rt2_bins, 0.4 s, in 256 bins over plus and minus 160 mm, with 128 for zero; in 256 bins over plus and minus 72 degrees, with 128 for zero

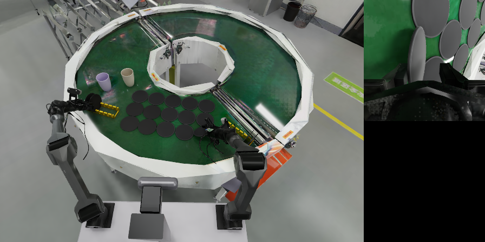R 429 -208 72, 57 40 -72, 59 41 69, 44. L 576 477 107, 69 -27 -67, 28 95 -10, 17. Camera -147 -47 1011, 56 -2 -83, 1 -100 3

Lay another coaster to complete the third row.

0 124 125 126 127 128 127 4 136 126 120 128 128 127 208
